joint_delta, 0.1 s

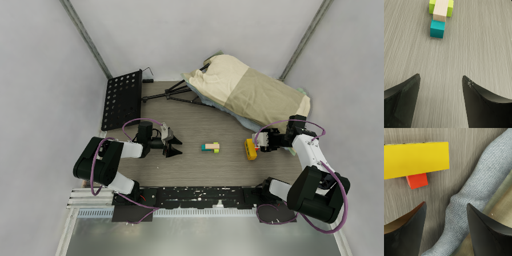R joints -21 69 40 -45 -35 -113, 254 -326 81, 41 46 -79, 89 0 46, 55. L joints -14 90 23 28 68 30, 228 94 61, 6 -97 -25, -99 -10 13, 57. Camera -110 13 854, 49 2 -87, -1 -100 -3

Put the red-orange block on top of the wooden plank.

R498502484488514505501 L509476499543510505501
